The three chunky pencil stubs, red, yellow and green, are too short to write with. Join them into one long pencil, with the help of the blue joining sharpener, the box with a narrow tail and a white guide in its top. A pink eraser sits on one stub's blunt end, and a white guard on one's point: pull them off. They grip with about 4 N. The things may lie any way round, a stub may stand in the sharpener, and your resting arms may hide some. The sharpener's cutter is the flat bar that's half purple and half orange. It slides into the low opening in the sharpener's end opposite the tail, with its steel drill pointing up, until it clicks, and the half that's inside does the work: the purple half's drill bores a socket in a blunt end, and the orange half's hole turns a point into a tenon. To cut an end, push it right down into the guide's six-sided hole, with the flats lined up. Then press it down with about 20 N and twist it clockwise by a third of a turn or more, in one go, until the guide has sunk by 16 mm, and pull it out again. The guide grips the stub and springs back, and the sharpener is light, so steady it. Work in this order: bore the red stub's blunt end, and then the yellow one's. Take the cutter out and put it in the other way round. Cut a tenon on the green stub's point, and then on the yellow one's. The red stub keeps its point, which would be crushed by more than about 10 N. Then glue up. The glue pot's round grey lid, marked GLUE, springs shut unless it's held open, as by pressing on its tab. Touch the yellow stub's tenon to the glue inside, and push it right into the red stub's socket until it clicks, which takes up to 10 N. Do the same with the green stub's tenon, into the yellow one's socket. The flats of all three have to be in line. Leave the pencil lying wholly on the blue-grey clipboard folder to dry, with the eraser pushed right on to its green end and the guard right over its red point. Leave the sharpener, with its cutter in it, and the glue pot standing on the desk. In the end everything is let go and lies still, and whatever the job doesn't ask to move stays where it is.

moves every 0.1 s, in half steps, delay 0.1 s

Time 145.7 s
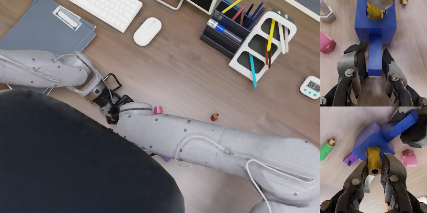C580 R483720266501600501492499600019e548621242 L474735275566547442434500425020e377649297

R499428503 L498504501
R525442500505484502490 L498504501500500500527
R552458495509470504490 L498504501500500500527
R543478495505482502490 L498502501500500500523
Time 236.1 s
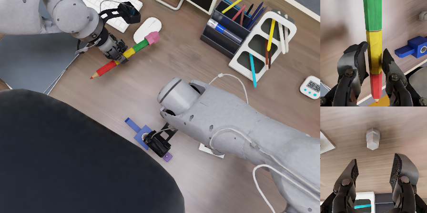C580 R507720280499600501426499567052e551604240 L467706322539591485554464424020e374616309

R500516496e465478519 L501498502494488501490
R505510502500498496500 L501498502496490500490
R503510501 L501498502496492502490
R500512500 L501500502496492502490
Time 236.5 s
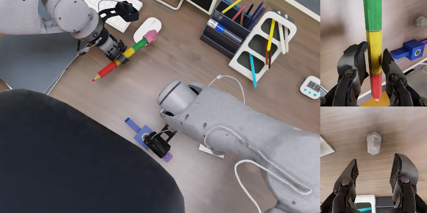C580 R507723279499600501426499567052e547602242 L467706322540590485561462430020e373616309

R501512497e475490513 L501500502496492502490
R499510498499500498500e471484513 L501500502496492502490
R504502500 L501498502481456506490
L504498503465418512490
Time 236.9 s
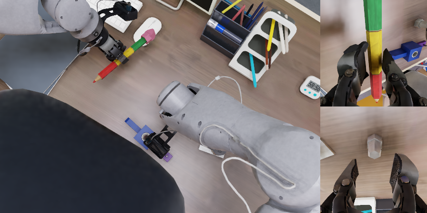C580 R507725279500600500426500567052e544601244 L467706322539591485569460440020e373617309

L501500502458406516490e489534488
Re485488506 L501498497458406516490e488540486
Re481486508 L504498498458404514490
L503500496459406513490
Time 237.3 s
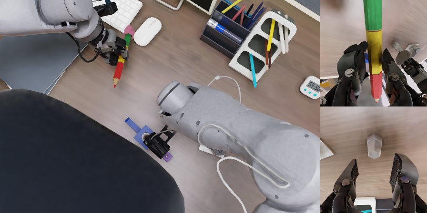C580 R507725279500600500426500567052e543600244 L467705322539591485592462509020e372622307

L503500496458402514490
L500500496452396517490
L497500495445384521490
L492502493440372523490
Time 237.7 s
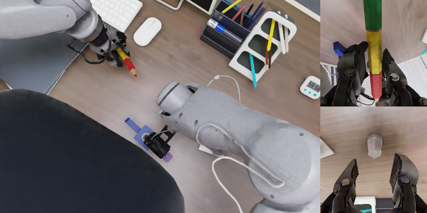C580 R507725279500600500426500567052e541599245 L469705323542590487573475563020e370627305

L485504490451404522490
Re490494503 L480508484465442519490
Re490494503 L487504489485478510490
hold
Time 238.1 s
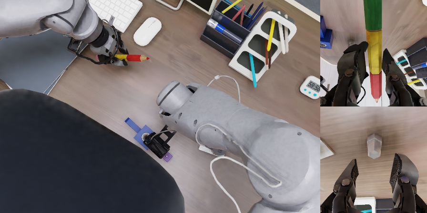C580 R507725279500600500426500567052e541599245 L468705321540591485536500593020e370626305

hold
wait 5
R500522500502504499500
R499542498503506501500
R497556495
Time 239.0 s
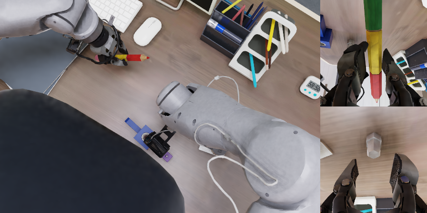C580 R507727279501600501427499568052e540600246 L468705322539591485535500594020e370626306

R500556496
R499534498499500498460
R498514496499500498460
R498502501500500500460e508508498
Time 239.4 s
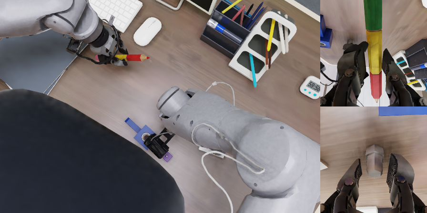C580 R507735279501600501428500569032e539607247 L468705322539591485535500594020e370626306

R500500500500500500477e510508497
R500502500500502500477
R500502500500500500477
R497498499
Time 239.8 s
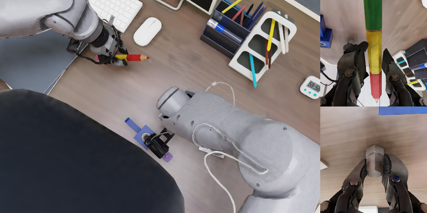C580 R507735279501600501428500569023e540607247 L468705322539591485535500594020e370626306

R497496499
R503452496
R507410496
R507386512507496508490
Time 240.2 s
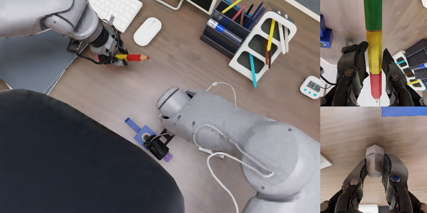C580 R507730277501600500428500569023e542603245 L468705322539591485535500594020e370626306

R504386520509494513490
R503394535513490520490
R496398548518486524490
R496414552520486528490
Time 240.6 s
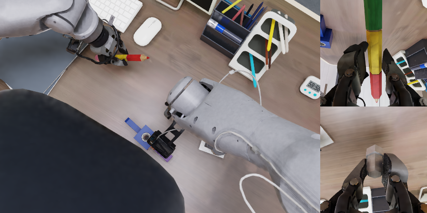C580 R507709282489599506424488563023e548588237 L468705322539591485535500594020e370626306

R493426554518484529490e547490456
R495438553518484529490e544504465
R489442556519486531490
R491446550518486529490
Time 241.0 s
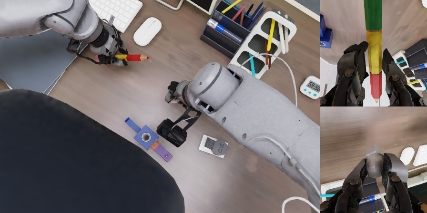C580 R505695292467593515421464550023e556585230 L468705322539591485535500594020e370626306

R490448553518486529490
R493448554518486529490
R492450552518484529490
R488452554516484530490
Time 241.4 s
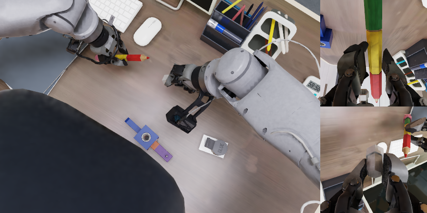C580 R502684301446582521426443535023e560588227 L468705322539591485535500594020e370626306

R485456556516486530490
R480482543512492518490
R478506526505496509490
R475512513503496505490e497532515
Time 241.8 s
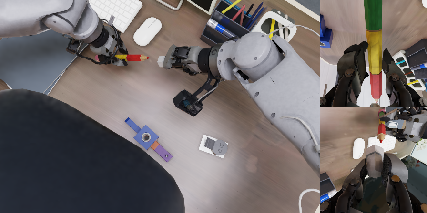C580 R498678310432570523434428523023e560594229 L468705322539591485535500594020e370626306

R480508513503498505490e499528510
R483506511
R487506509502498504490
R487504509
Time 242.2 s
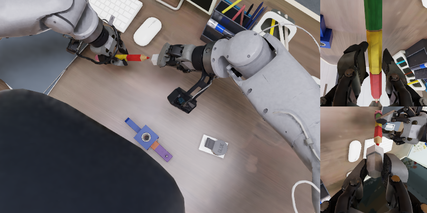C580 R495679313430568523436426521023e560598232 L468705322539591485535500594020e370626306

R489506508502498504490
R486504508
R491504505
R495502503
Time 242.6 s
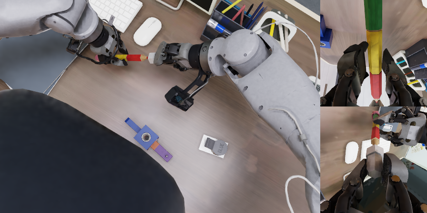C580 R493680314429566522437425519023e559600233 L468705322539591485535500594020e370626306

hold
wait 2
R495504503499502503490
R493508504499504503490
R490512503496506502490
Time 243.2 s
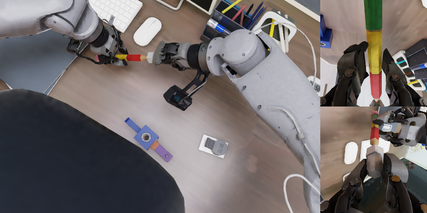C580 R492681314428566523437425520023e558601234 L468705322539591485535500594020e370626306

R489512501496506502490
R487512500
R487512500
R486512503
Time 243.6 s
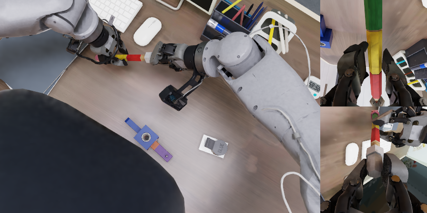C580 R490683315428565524439424523023e558602234 L468705322539591485535500594020e370626306

R487512505
R485512506
R485510506
R487510505
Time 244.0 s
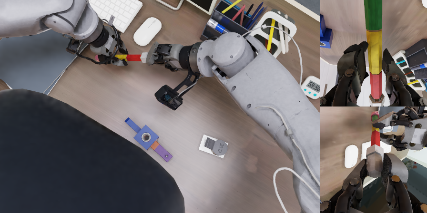C580 R488686316428565524439424523023e556604236 L468705322539591485535500594020e370626306

R487512505
R486512503
R486512503
R484512504
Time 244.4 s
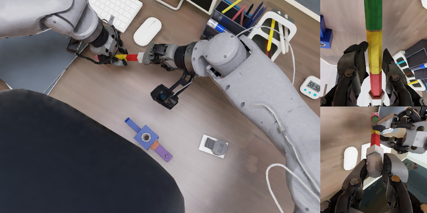C580 R485688317428565524439424523023e555605237 L467705322539591486534500594020e370626306

R484514504 L504498498
R483514502 L507496496
R482514501 L512492493
R486510499 L511492494
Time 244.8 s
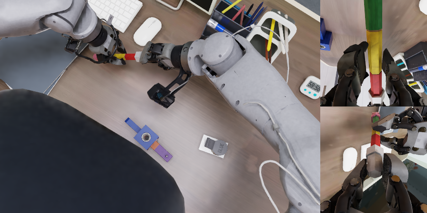C580 R483690318428565525439424523023e553607239 L466706323538591486534500594020e370626305

R487510500 L511492494
R484512500 L512492493
R484514500 L516490491
R486510496 L517488489499504494490
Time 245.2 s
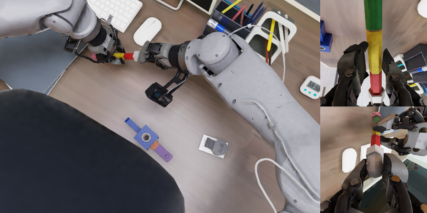C580 R482691319429565525439424523023e552608240 L465707323537592487533500594020e370626305

R488508495 L520488487499504494490
R490506494 L522486486496504493490
R490506494 L522486486496502493490
R490506494 L522486486496502493490
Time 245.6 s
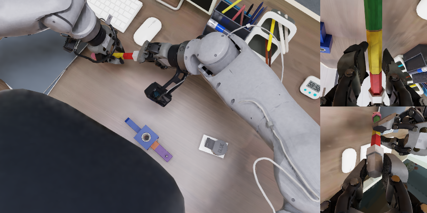C580 R482691319429565525439424523023e552608240 L465707324537592487534500594020e370626305

R490506494 L522486486496502493490
R490506494 L522486486497504495490
R490506494 L522486486499504494490
R490506494 L522486486498504492490
R490506494 L522486486498502492490
R489506492 L522486486496502493490
R490506494 L522486486496504493490
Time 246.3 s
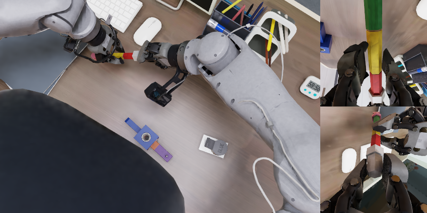C580 R482691319429565525439424523023e552608240 L465707324537592488533499594020e370626305

R490506494 L522486486497504495490
R490506494 L522486486497504495490
R492506493 L522486486496502493490
R490506494 L522486486496502493490
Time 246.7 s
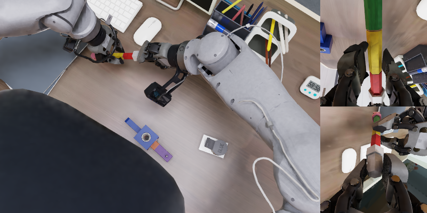C580 R482691319429565525439424523023e552608240 L465707324536592487534500594020e370626305

R490506494 L522486486496502493490
R490506494498500501530 L522486486496504493490
R490506494498500501530 L522486486496504493490
R491504491498498501525 L519486490499502494490
R499500498500500500507
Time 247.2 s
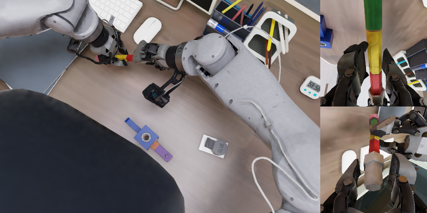C580 R480692318428565525439424523048e552609240 L468705321540591485535500594020e371626306

hold
hold
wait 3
R523480492
R544462485
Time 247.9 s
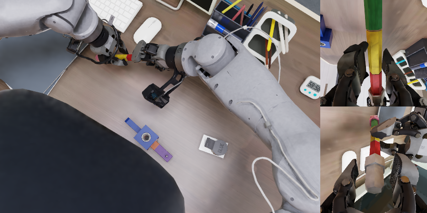C580 R481691318428565524439424523052e552608240 L468705322540591486535500594020e370626305

R544466492
R539472492 L470502507500492509490
R538472486 L440504515500486516490
R547466486 L427504517499482519490
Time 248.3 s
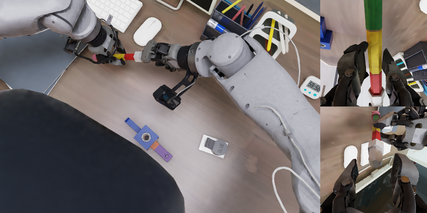C580 R488685315428565525439424523052e557604235 L464705323537592487531501595020e369625305

R547466486 L427504517501482518490
R545466487 L429502516501484518490
R545468487 L427502517499482519490
R530480493 L429502516499482519490
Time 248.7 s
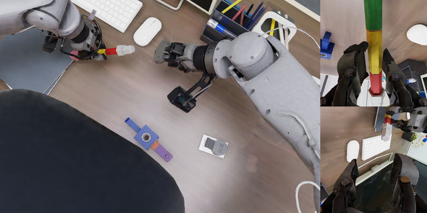C580 R496678313428565525439424523052e561599230 L450706326526596491519504598020e364621302

R512494498 L426502515501482518490
L428502514501482518490
R501504497 L426504515499482519490
R501504497 L429504516499482519490
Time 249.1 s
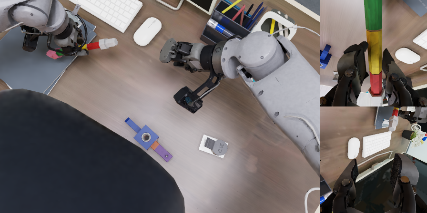C580 R499676312428565525439424523052e562598229 L435706330514599494505505600020e359617299

L425502518501482518490
L425502518501482518490
L425504518499482519490e486498487
L427504517499482519490
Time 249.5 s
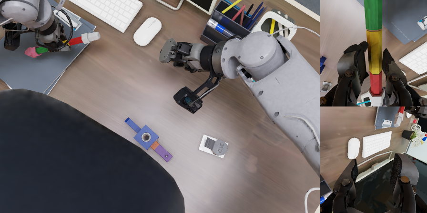C580 R499676312428565525439424523052e562598229 L420707333501600495492505600020e357615297

L427506517499480519490
L424506516499480519490
L429506516501482518490
L430518513501484518490
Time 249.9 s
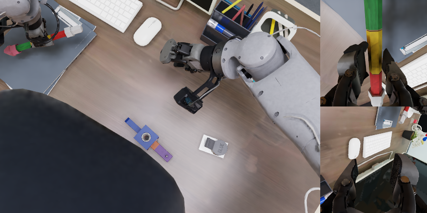C580 R499676312428565525439424523052e562598229 L406708337489599495479503598020e355615295

L430528513499484519490
L441528509499486514490
L456540508499488512490
L458556507499490510490
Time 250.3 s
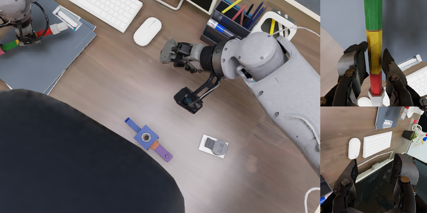C580 R499676312428565525439424523052e562598229 L394712340479598494469499595020e355615295

L471546502498494508490
L481544499498496505490
L493546499
L491546496
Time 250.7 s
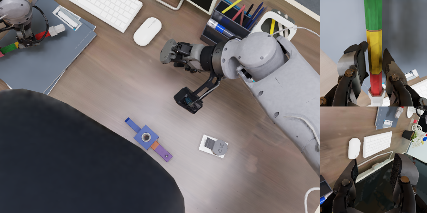C580 R499676312428565525439424523052e562598229 L390721341476597493465498594020e357619297

L494528497
L496524497
L497524499
L498524496
